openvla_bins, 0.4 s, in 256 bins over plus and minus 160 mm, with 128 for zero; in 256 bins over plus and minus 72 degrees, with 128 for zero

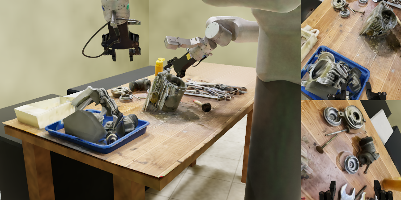R 76 -101 1269, -65 51 56, -19 -83 53, 69. L -70 -115 810, 1 51 86, 100 -1 -1, 36. Camera 373, 0 -96 -30

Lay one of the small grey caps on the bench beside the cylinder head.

115 134 148 91 166 139 251 127 128 128 128 128 128 130
